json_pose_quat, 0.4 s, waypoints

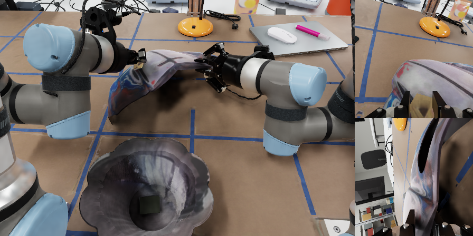R 507 -15 87, 67 66 -34, -33 -15 -93, 22. L 504 161 99, 78 -27 -57, -12 -95 28, 30. Camera -68 11 481, 68 5 -73, 6 -100 -1
{"right": {"position": [0.507, -0.015, 0.087], "rotation": [0.540, -0.734, 0.365, -0.189], "gripper": 0.022}, "left": {"position": [0.504, 0.161, 0.099], "rotation": [0.156, 0.885, 0.009, 0.438], "gripper": 0.030}}

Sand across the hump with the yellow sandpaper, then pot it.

{"right": {"gripper": 0.000}, "left": {"position": [0.511, 0.149, 0.099], "rotation": [0.152, 0.884, 0.007, 0.443], "gripper": 0.001}}
